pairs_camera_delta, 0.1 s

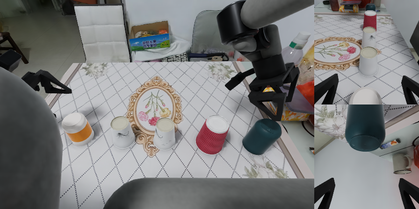R 307 6 383, 46 86 23, 70 -51 50, 86. L -251 -7 398, 95 24 21, -3 72 -70, 87. Base. Camera 452, 0 -70 -72

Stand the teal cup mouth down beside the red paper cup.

done
